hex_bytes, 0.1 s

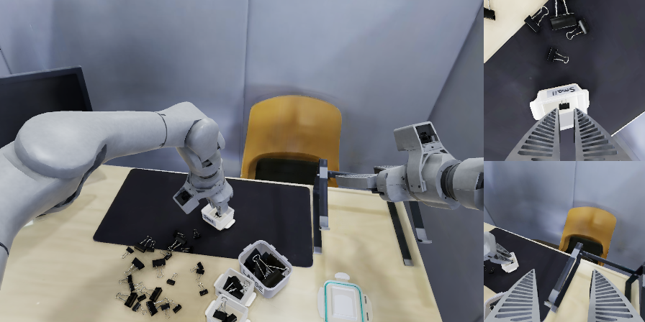R 274 510 553, -26 64 72, 94 0 33, 88. L -42 756 666, 9 94 33, -68 -19 71, 23. Camera 800, 2 65 76, 100 -3 0

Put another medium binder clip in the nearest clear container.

8008008008008008003F97FB80B7EB800800800D15
